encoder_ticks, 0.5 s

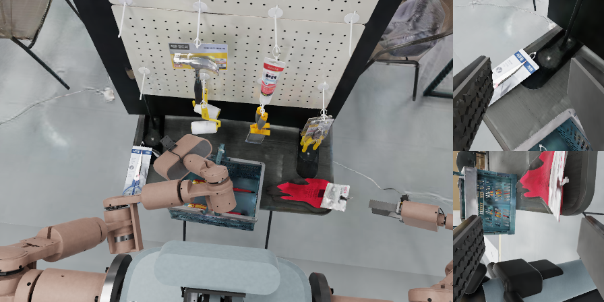R joints -88 55 127 -48 79 112 -40, 373 -468 146, 25 86 -45, 2 -46 -89, 60. L joints -116 -109 165 -82 24 131 -108, 461 214 274, 46 56 -69, 76 -65 -1, 46. Camera -27 -12 1422, 40 3 -92, 9 -100 1
1051,2673,3492,1507,2945,3321,1589,60,726,805,3930,1121,2318,3533,817,46

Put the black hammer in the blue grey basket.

1051,2673,3492,1507,2945,3321,1589,60,1019,903,3932,1012,3005,3185,1119,44
